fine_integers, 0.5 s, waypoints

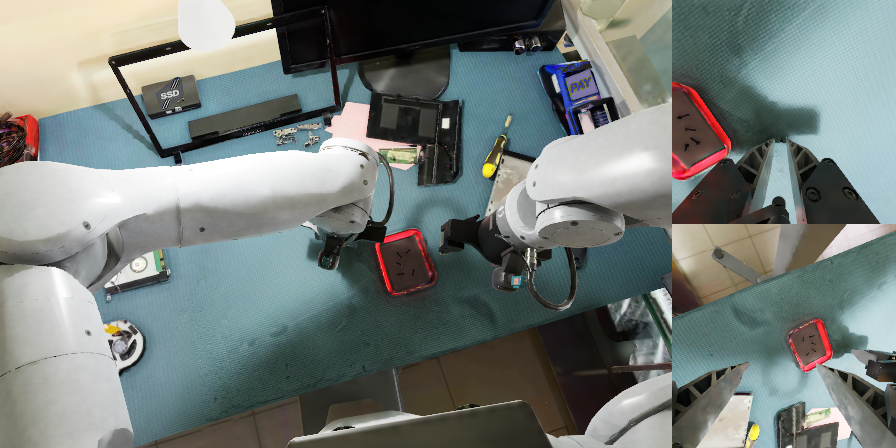R 243 -189 110, 0 21 -98, 31 93 20, 78. L 327 -9 19, 1 0 -100, 37 93 0, 14. Camera 110 29 824, 29 -4 -96, -15 -99 0
24321,-18894,10978,-4789,-30521,-3267,7815,32659,-864,1938,5974,30777,-27,1390

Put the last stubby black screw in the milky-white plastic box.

24328,-18896,10978,-4781,-30537,-3246,7840,32699,-711,1123,5980,30776,23,1498
